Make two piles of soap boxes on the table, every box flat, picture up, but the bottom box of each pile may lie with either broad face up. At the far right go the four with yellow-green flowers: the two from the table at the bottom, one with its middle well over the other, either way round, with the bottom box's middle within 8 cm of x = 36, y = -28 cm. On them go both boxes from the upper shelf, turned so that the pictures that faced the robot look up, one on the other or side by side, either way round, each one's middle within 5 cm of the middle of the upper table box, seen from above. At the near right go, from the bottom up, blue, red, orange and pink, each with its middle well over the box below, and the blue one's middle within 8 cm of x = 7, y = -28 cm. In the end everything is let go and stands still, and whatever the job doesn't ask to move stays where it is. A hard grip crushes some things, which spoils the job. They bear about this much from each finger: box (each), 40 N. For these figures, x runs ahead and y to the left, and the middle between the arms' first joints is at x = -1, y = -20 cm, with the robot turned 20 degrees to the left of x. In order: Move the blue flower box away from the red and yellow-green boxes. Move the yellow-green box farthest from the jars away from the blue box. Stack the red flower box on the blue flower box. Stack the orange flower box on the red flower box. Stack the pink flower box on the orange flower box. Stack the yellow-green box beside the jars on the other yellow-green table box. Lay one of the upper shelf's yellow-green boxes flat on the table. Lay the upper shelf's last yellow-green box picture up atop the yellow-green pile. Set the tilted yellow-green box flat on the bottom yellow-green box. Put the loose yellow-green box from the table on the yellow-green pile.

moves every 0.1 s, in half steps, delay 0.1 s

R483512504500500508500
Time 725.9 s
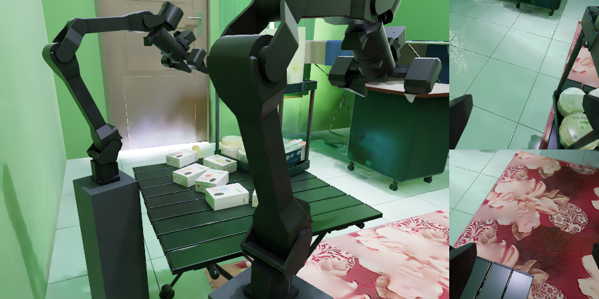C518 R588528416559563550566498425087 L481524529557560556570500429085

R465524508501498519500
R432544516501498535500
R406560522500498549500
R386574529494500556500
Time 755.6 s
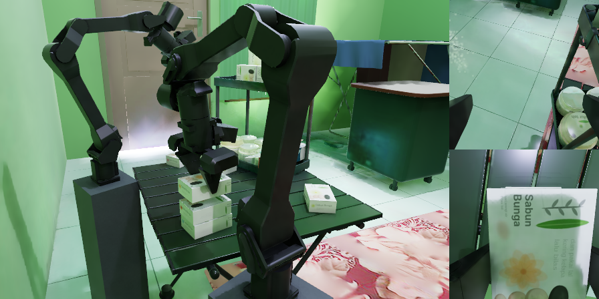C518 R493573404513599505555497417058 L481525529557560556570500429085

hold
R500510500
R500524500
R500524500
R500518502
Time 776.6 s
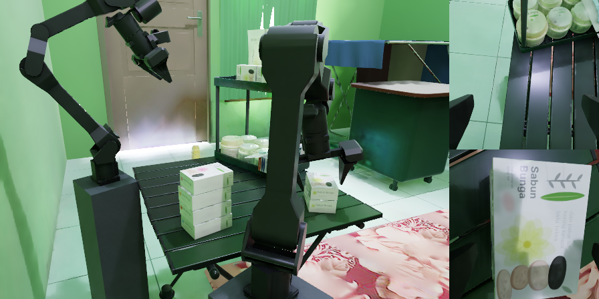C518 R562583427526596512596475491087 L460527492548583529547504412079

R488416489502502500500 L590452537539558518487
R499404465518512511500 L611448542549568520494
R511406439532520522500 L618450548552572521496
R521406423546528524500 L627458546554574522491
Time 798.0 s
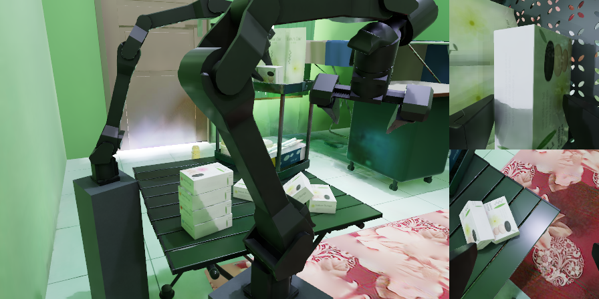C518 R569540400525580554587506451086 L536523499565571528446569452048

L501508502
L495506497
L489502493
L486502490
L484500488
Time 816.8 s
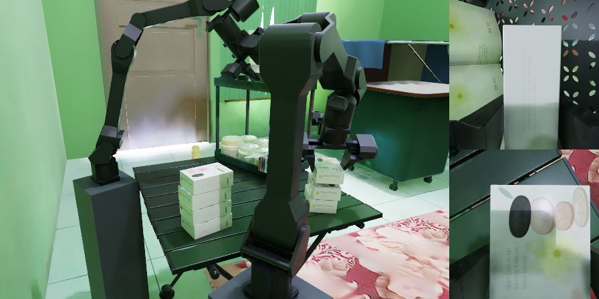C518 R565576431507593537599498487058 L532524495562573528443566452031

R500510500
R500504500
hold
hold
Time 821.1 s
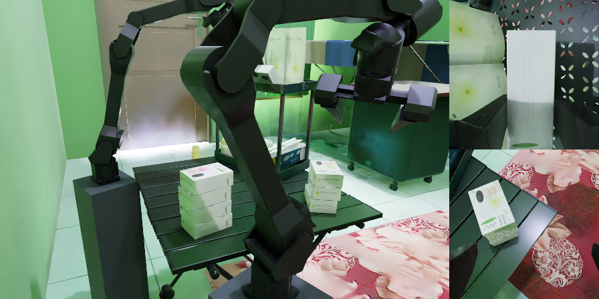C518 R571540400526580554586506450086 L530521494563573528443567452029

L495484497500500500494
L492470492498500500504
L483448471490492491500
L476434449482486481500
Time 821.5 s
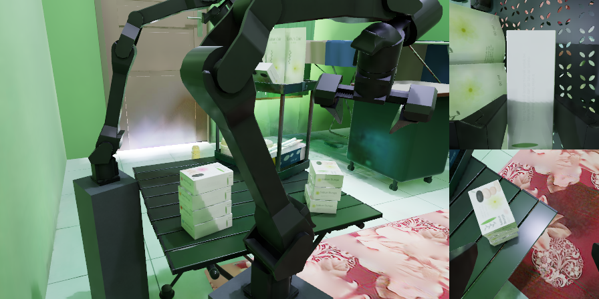C518 R571540400526580554586506450086 L529518492562574527443566451029

L469434416464476470500
L466436399453470464500
L477460395440466460500
L492480401432466458500
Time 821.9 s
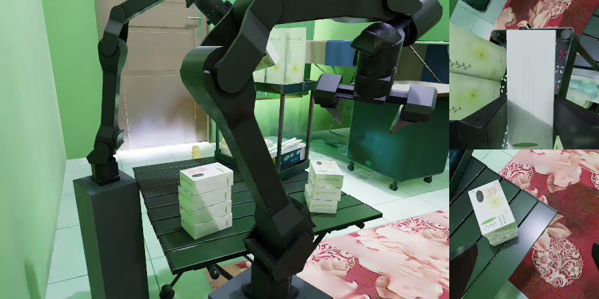C518 R571540400526580554586506450086 L523506475572566520467559426029

L512510419428464459500
L524530428425464463500
L536550439424466465500
L541556444424470467500
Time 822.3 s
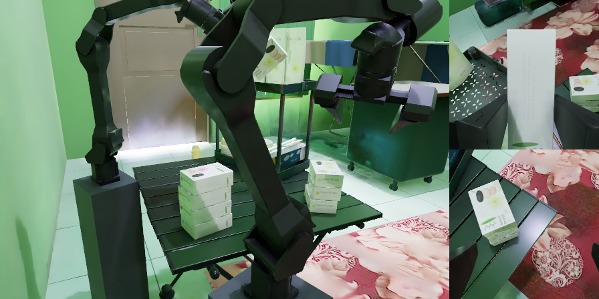C518 R571540400526580554586506450086 L526510458584553511500519402030

L548566448421472468500
L549568452419472469500
L552576455417474471500
L554580458417478471500
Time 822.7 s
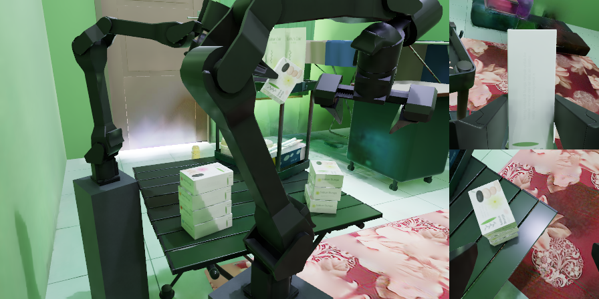C518 R571540400526580554586506450086 L535525448592538504519464409030

L556580458416482473500
L555580460416484475500
L554578458413486476500
L554580458413490476500
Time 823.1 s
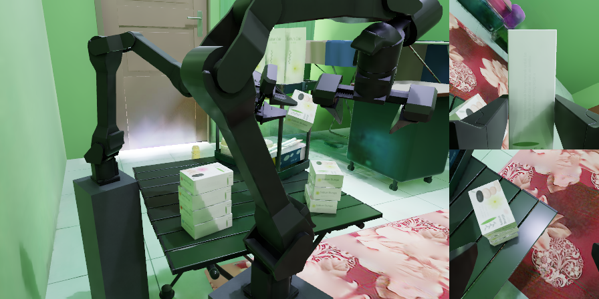C518 R571540400526580554586506450086 L547542439598522500519417447030

L548582465423492479500
L541584469433496481500
L523566483462498488500
L510548492483500494500
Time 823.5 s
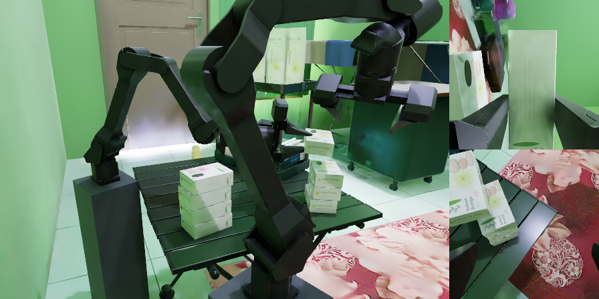C518 R571540400526580554586506450086 L555560432600509498509401495030

L502518499
L502502500
L502494500
L500492498
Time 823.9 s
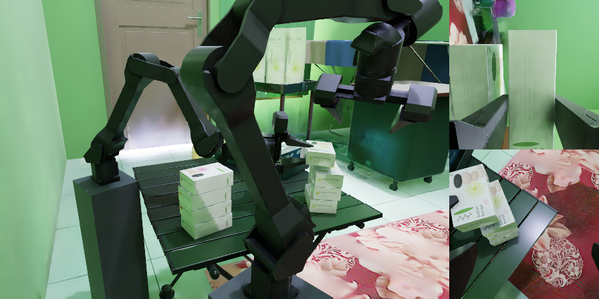C518 R571540400526580554586506450086 L556565432600507498507400498030

L500492498
L502494500
L500494500
hold
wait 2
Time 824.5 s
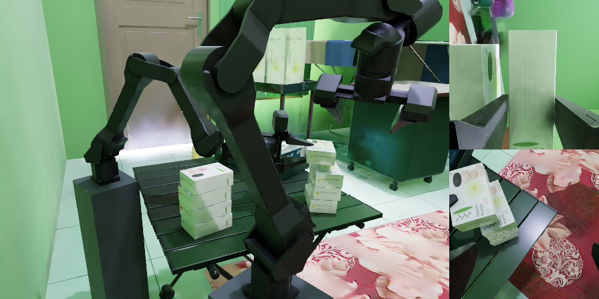C518 R571540400526580554586506450086 L556564432600507498506400499030

hold
L500512494499500504500
L499520489
L500518492
L500518498
L500510500
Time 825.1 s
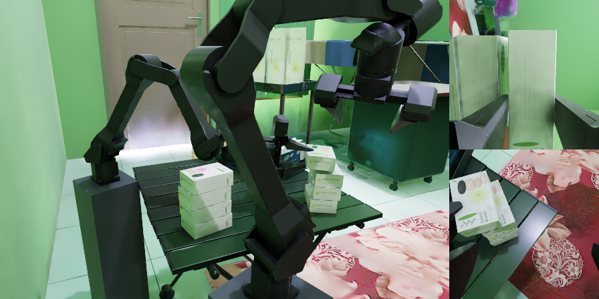C518 R571540400526580554586506450086 L556567430600508498508400499030

hold
hold
hold
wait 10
L500500500500500502528
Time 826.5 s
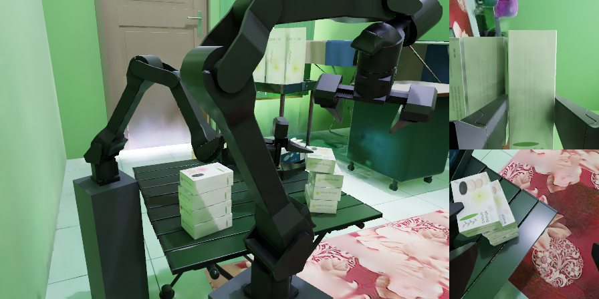C518 R571540400526580554586506450086 L556568430600508498508400499030

L500498500500500502528
L500498500500500500519
hold
hold
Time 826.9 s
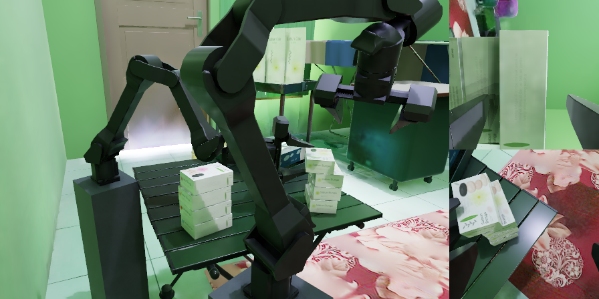C518 R571540400526580554586506450086 L556568430600508498508400499059

hold
hold
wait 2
L487498501
L473500501
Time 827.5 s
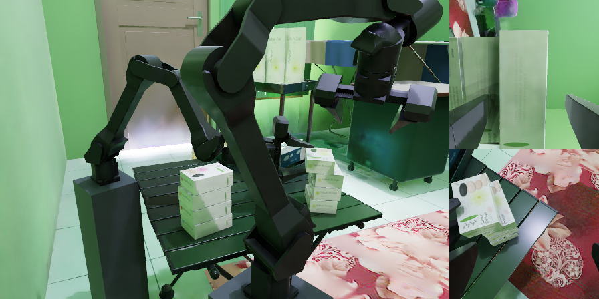C518 R571540400526580554586506450086 L555568431600508498508400499058

L452496500
L440490501
L442468502
L450446502498502500500
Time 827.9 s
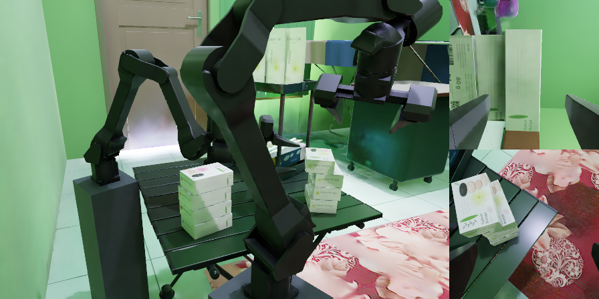C518 R571540400526580554586506450086 L546566431600508498508400499058

L465448501
L477464500
L489484501
L498492500
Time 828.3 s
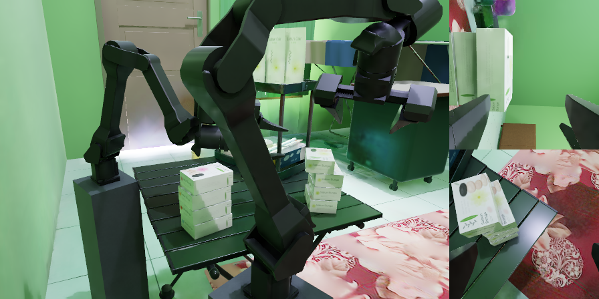C518 R571540400526580554586506450086 L540558431600508497508400500058

hold
hold
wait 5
L493506511510498509511
L489510520518498517511
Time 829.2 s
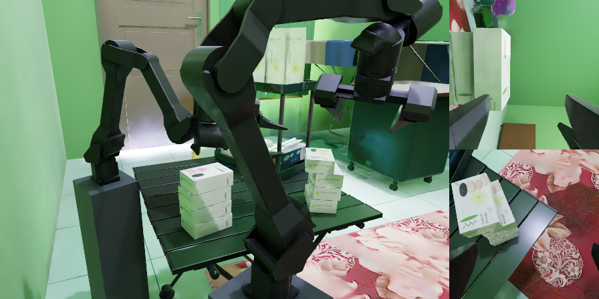C518 R571540400526580554586506450086 L539557431600509497509400499060

L477522542539498534507
L469530556552498548500
L460536568562500559500
L457536572563504563500
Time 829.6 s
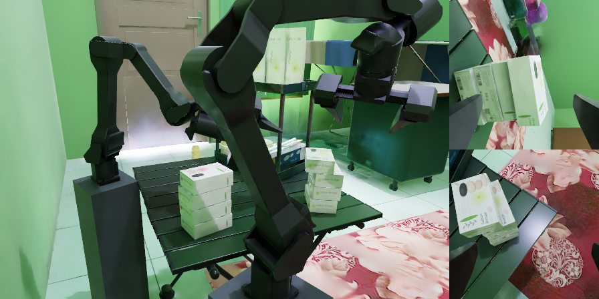C518 R571540400526580554586506450086 L534562440594535504534410473070

L455536573561508569500
L454536575559510570500
L455534571550514570500
L458532568543514568500
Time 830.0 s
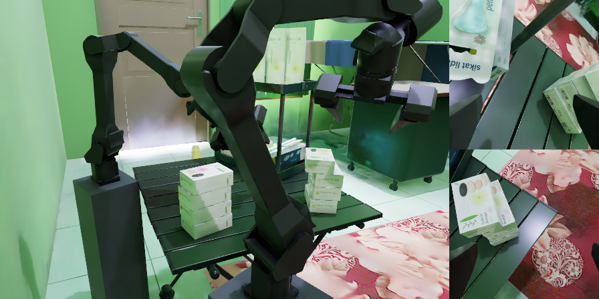C518 R571540400526580554586506450086 L525569455569569521565453440070

L468524552528510552500
L479516536518508535500
L492508516508504516500
L499502506503502505500
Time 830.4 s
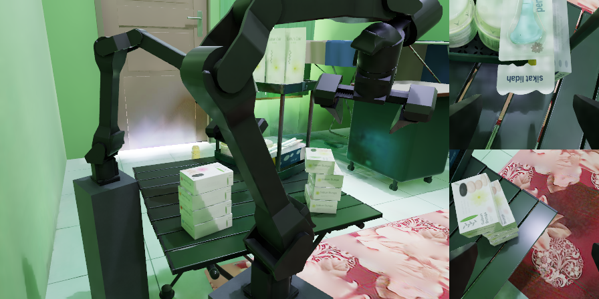C518 R571540400526580554586506450086 L519573464546584530570487430070

hold
hold
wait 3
L507512504
L515524508
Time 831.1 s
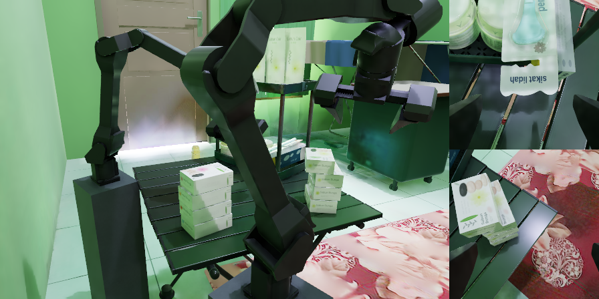C518 R571540400526580554586506450086 L520573464545584531570488429070

L516528510
L514528510
L512522509
L511520507
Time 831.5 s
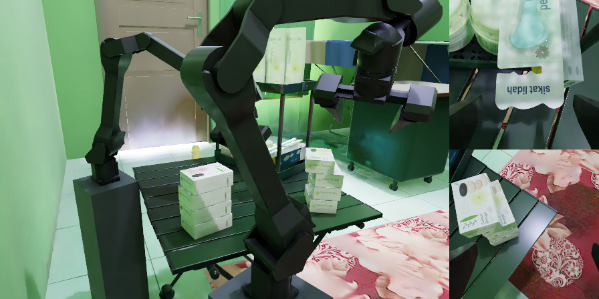C518 R571540400526580554586506450086 L522578466545584531570488429070

L507512506
L501504502
hold
hold
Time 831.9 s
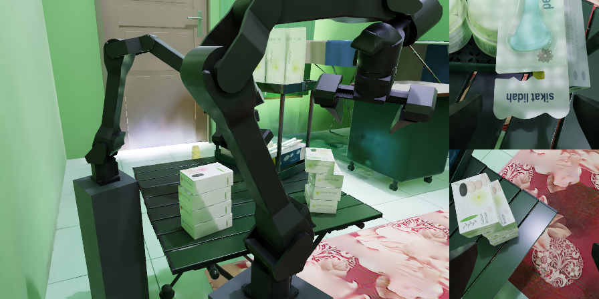C518 R571540400526580554586506450086 L524580467545584531570488429070

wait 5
L502506500500500500495
L504512501500498500495
L502510500500498500495
L500504498500500500495
L500502500500500500495
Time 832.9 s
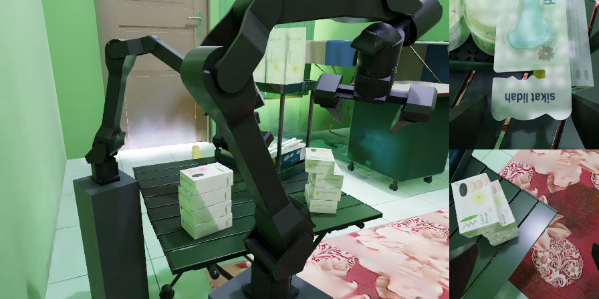C518 R571540400526580554586506450086 L524582467545584531570489430061

L500502502500500500495
L500500500500500500495
L500500500500500500495
L500500500500500500495
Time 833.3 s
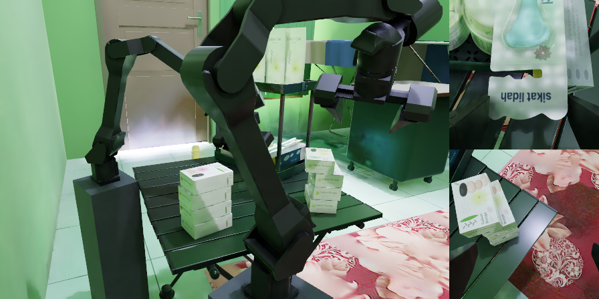C518 R571540400526580554586506450086 L524582467545584531570489430055

L500500500500500500508
L503498497
L506498493
L508498492
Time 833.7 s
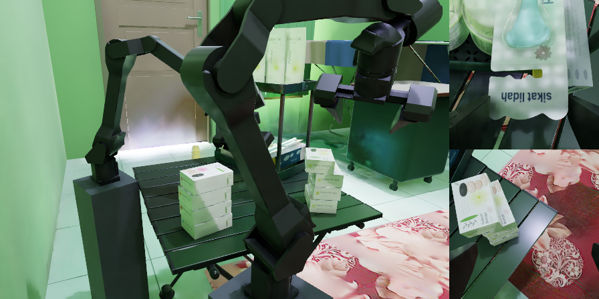C518 R571540400526580554586506450086 L524582467545584531570489429055

L507496489
L507498489
L508498492
L511496490
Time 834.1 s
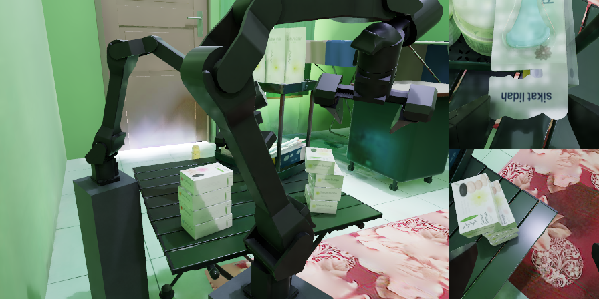C518 R571540400526580554586506450086 L526581465545584531570489429055

L509498490
L504498493
hold
hold
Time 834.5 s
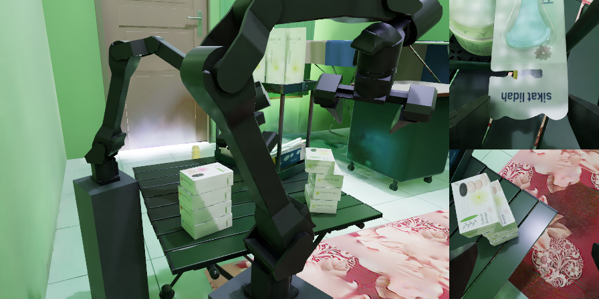C518 R571540400526580554586506450086 L527581463545584531570489429055

hold
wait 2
L500500502500500500531
L500500502500500500531
L500500500500500500520
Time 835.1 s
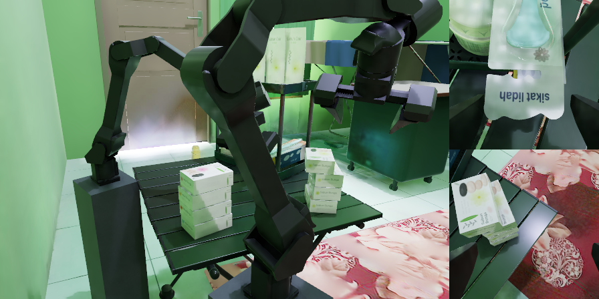C518 R571540400526580554586506450086 L527581463545584531570489429076

hold
hold
hold
hold
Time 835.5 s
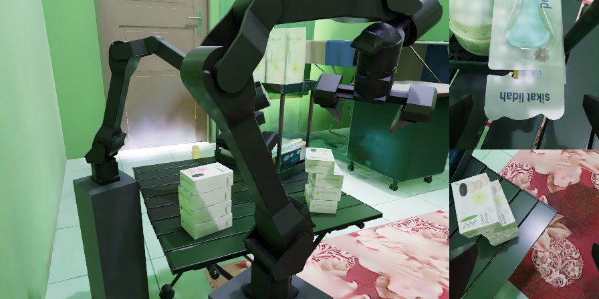C518 R571540400526580554586506450086 L527581463545584531570489429085

hold
L493486496
L484472492
L464454481501506502500
L447446474505512503500
L425442471511526507500
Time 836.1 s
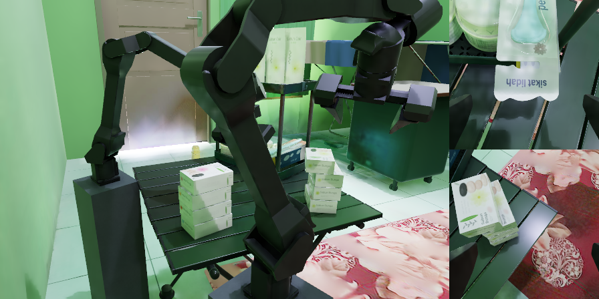C518 R571540400526580554586506450086 L522574460545584531568490428085

L409448469516538512500
L426460475512534511500
L451474484509524506500
L477488492503510503500
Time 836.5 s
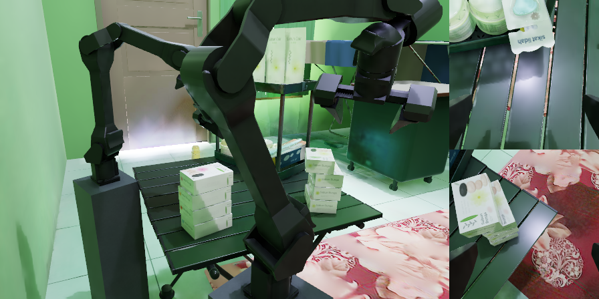C518 R571540400526580554586506450086 L507564455546584528552500414085

L493498496
hold
hold
hold
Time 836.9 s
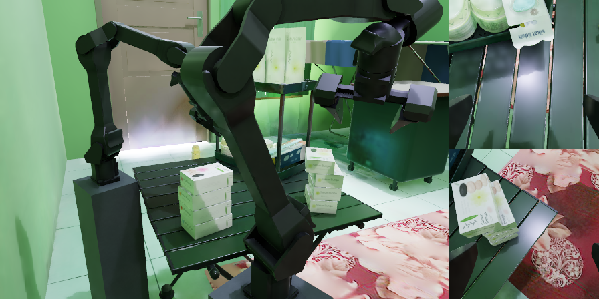C518 R571540400526580554586506450086 L506563455546584527549501413085

hold
hold
hold
hold
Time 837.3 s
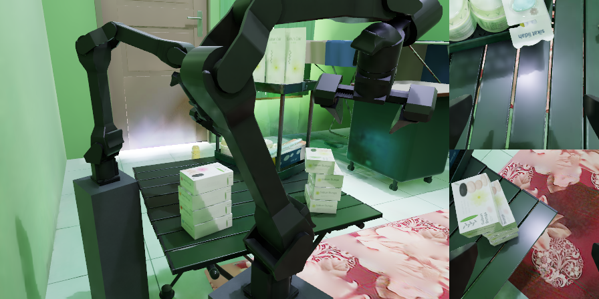C518 R571540400526580554586506450086 L506563455546584527549501413085

hold
hold
hold
hold
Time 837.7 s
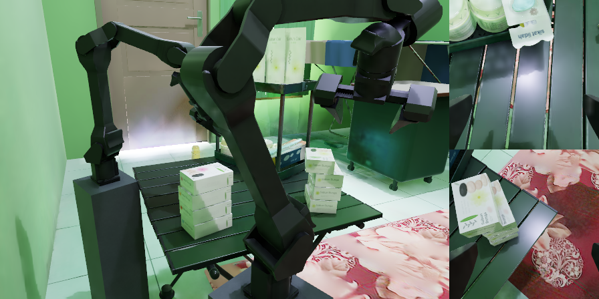C518 R571540400526580554586506450086 L506563455546584527549501413085

hold
hold
hold
hold
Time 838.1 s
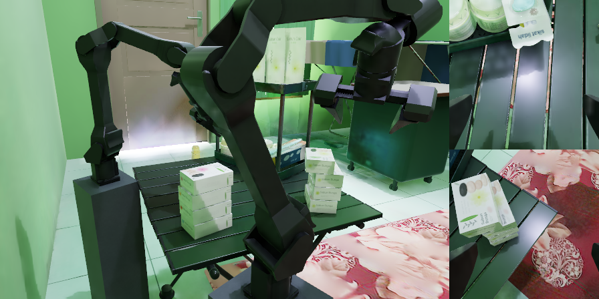C518 R571540400526580554586506450086 L506563455546584527549501413085

done
